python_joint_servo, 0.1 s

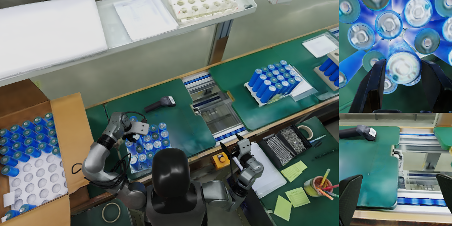R joints -8 -20 -58 -36 6 53 79, 238 -275 156, 88 38 -28, 38 -92 -3, 82. L joints -143 75 -121 -1 -46 18 -81, 267 155 191, -7 -23 -97, -98 21 2, 37. Camera -89 18 1059, 48 -2 -88, -7 -100 -1
right.servo_j([-0.135, -0.348, -1.018, -0.627, 0.106, 0.920, 1.378])
right.gripper.move(0.082)
left.servo_j([-2.489, 1.307, -2.116, -0.009, -0.805, 0.318, -1.422])
left.gripper.move(0.037)

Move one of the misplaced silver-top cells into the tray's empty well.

left.servo_j([-2.606, 1.293, -2.136, -0.024, -0.887, 0.546, -1.412])
left.gripper.move(0.022)
